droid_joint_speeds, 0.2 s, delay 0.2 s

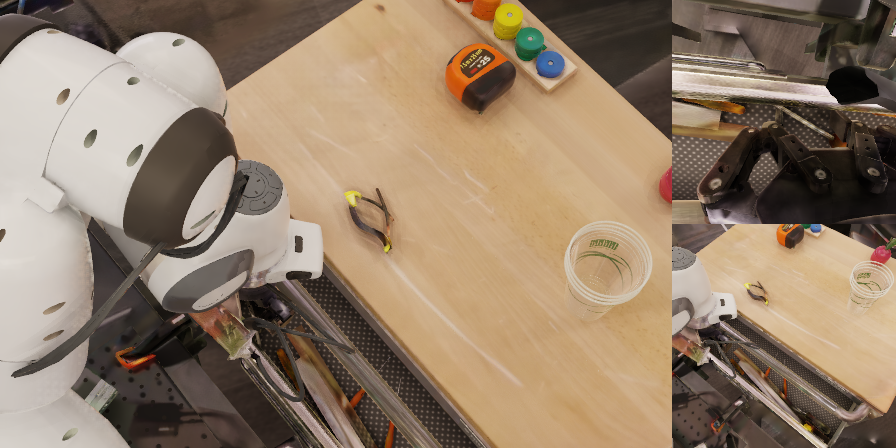R joints 13 19 9 -163 22 180 -9, 294 107 -110, -7 3 -100, -14 99 4, 58. Camera 73 -373 1231, 26 34 -90, 80 -61 0

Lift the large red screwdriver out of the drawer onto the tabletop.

[-0.23, -0.01, 0.10, -0.05, -0.02, 0.07, -0.10, 0.48]
